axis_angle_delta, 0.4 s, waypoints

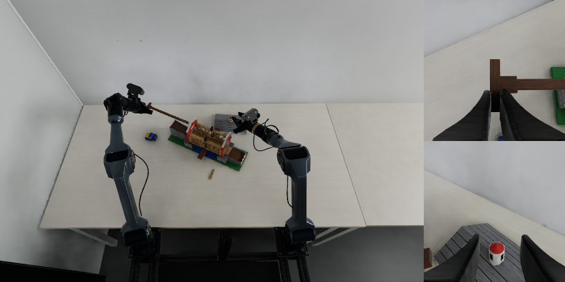R 574 -111 106, 75 61 -26, 63 -78 0, 38. L 594 347 164, 54 -27 -79, -45 -89 -1, 9. Camera -170 17 1070, 53 0 -85, -1 -100 -1

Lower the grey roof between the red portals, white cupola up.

right position: 0.6 0.6 -1.1; rotation: 0.29 -0.36 0.89 0.5; gripper: 3.8
left gripper: 0.0
